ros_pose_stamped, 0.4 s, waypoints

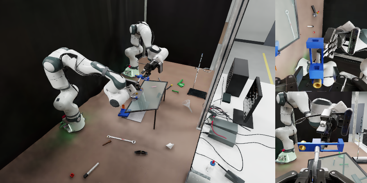R 421 -148 401, -6 99 -13, 100 5 -4, 10. L 426 -55 428, -23 -91 -33, 5 -35 93, 64. Camera 954 -1103 1122, -39 70 -60, 88 48 0
right_pose: {position: {x: 0.4205, y: -0.1480, z: 0.4005}, orientation: {x: -0.526, y: -0.536, z: -0.443, w: 0.489}}
right_gripper: {position: 0.0097}
left_pose: {position: {x: 0.4262, y: -0.0549, z: 0.4278}, orientation: {x: 0.815, y: -0.044, z: -0.112, w: 0.566}}
left_gripper: {position: 0.0641}

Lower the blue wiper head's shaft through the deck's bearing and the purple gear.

right_pose: {position: {x: 0.4206, y: -0.1481, z: 0.4006}, orientation: {x: -0.526, y: -0.536, z: -0.443, w: 0.489}}
right_gripper: {position: 0.0002}
left_pose: {position: {x: 0.4245, y: -0.0511, z: 0.4264}, orientation: {x: 0.817, y: -0.043, z: -0.112, w: 0.564}}
left_gripper: {position: 0.0639}
